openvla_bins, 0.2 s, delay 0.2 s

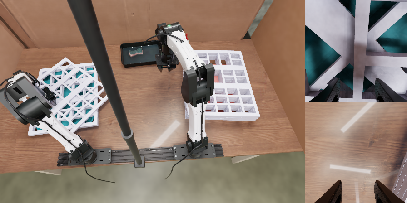R 63 -161 868, -1 42 91, 100 -8 5, 38. L -551 19 921, -2 43 90, 59 -72 36, 40. Camera 873, -1 -47 -88

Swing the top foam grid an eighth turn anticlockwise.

119 128 128 128 128 127 106 128 128 128 128 128 128 110
